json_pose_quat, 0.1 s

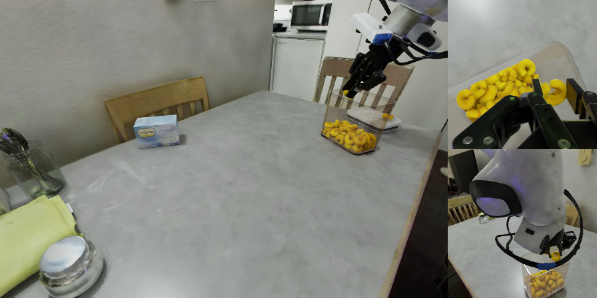R 557 -297 157, 42 3 -91, 62 -74 27, 33. Camera 371 419 365, 60 -59 -53, -71 -70 -3
{"arm": {"position": [0.557, -0.297, 0.157], "rotation": [0.066, 0.908, 0.358, 0.206], "gripper": 0.033}}

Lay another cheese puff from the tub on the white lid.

{"arm": {"position": [0.530, -0.314, 0.216], "rotation": [0.044, 0.899, 0.401, 0.173]}}
